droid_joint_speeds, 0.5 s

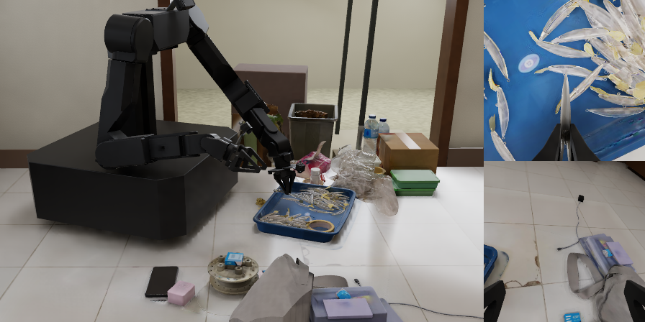R joints 5 11 4 -106 4 2 31, 438 -230 303, 94 1 -35, 11 -96 27, 99. L joints 30 -21 -65 67 43 12 -51, 434 116 88, 25 -13 -96, -51 -86 -1, 7. Camera 904 -1666 876, -32 88 -34, 94 34 0

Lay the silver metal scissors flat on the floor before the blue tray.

[0.00, 0.00, 0.00, 0.00, 0.00, 0.00, 0.00, 0.01, 0.03, -0.05, -0.45, 0.31, -0.29, -0.59, 0.02, 0.98]
